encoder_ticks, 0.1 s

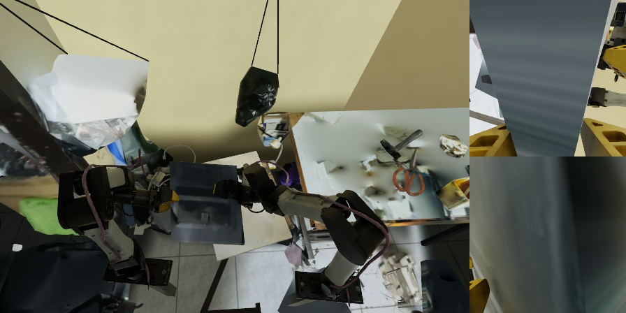R joints 45 100 50 7 -22 55, 261 46 72, 22 75 -63, 11 -66 -75, 94. L joints 18 99 41 -58 66 27, 219 224 71, 12 -92 -37, 6 -37 93, 44. Camera -130 4 916, 55 2 -83, 8 -100 2
2566,3185,2618,2132,1802,2668,94,2258,3170,2516,1393,2795,2354,44

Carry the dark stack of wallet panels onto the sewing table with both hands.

2566,3163,2629,2160,1787,2667,94,2252,3163,2526,1338,2880,2362,42
